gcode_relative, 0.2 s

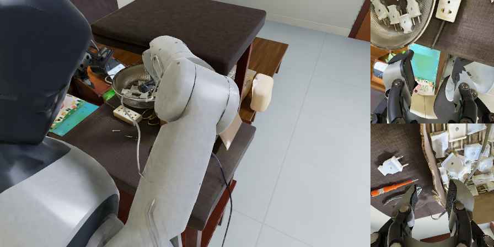R 462 -35 99, 10 -1 -99, 93 -36 10, 44. L 458 285 151, 29 -22 -93, -95 -15 -26, 53. Camera -81 -367 714, 62 33 -71, 47 -88 0

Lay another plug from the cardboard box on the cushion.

T1 G91 G1 X11.2 Y-3.1 Z2.4 A-1.1 B1.0 C7.5 S44.6
T2 G91 G1 X0.0 Y0.0 Z0.0 A0.0 B0.0 C0.0 S52.7
